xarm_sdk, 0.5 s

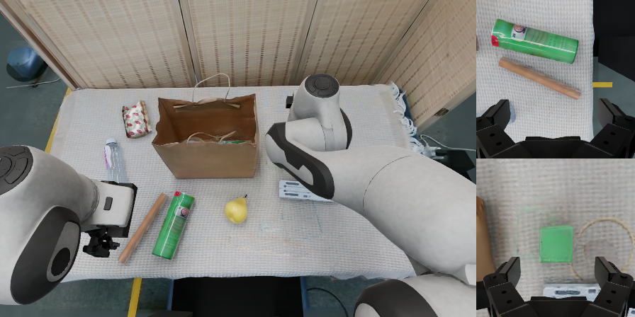R 628 -177 145, 10 -2 -100, -4 -100 1, 72. L 325 253 308, 0 1 -100, -100 -1 0, 85. Camera 233 -19 903, 40 2 -91, 5 -100 0
right.set_servo_cartesian([628.2, -177.4, 145.2, 179.3, -5.7, -2.0])
right.set_gripper_position(718)
left.set_servo_cartesian([325.4, 252.9, 308.3, 179.9, 0.7, -89.4])
left.set_gripper_position(850)

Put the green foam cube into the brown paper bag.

right.set_servo_cartesian([628.3, -176.3, 131.3, 179.8, -5.9, -1.9])
